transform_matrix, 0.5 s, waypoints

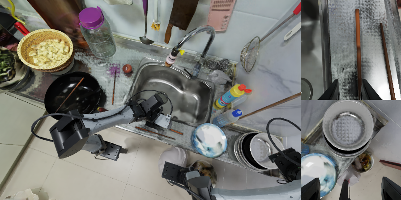R 146 -465 319, 29 -35 -89, -75 -67 2, 68. L 222 -51 73, 7 -58 -81, -99 7 -13, 26. Camera 48 -38 819, 35 11 -93, 30 -95 0
right matrix: 0.600 -0.746 0.290 0.146 -0.661 -0.666 -0.346 -0.465 0.451 0.016 -0.892 0.319; gripper: 0.068
left matrix: -0.132 -0.989 0.067 0.222 -0.809 0.069 -0.584 -0.051 0.573 -0.132 -0.809 0.073; gripper: 0.026

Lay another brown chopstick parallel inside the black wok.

right gripper: 0.069
left matrix: -0.113 -0.992 0.052 0.225 -0.823 0.064 -0.564 -0.054 0.556 -0.107 -0.824 0.059
